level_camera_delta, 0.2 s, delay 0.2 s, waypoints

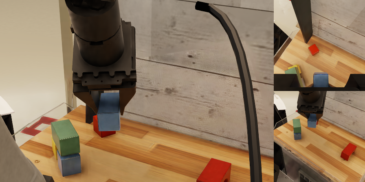R -40 291 563, 5 79 61, 100 -5 -2, 28. Camera 390, 0 42 91, 100 0 0

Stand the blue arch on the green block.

R454483516496466502472
